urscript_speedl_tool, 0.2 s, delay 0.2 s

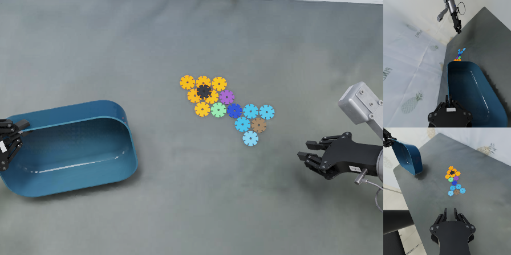R 224 730 157, -58 76 28, 65 23 73, 21. L -258 671 182, 68 38 62, 12 78 -61, 2. Camera 848, 2 96 26, 100 -2 0

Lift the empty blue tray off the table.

speedl(in_tool([0.000, 0.000, 0.000, 0.00, 0.00, 0.00]), a=5) # right
rq_move(184) # right
speedl(in_tool([0.121, 0.047, 0.010, 0.33, 0.16, 0.56]), a=5) # left
rq_move(255) # left
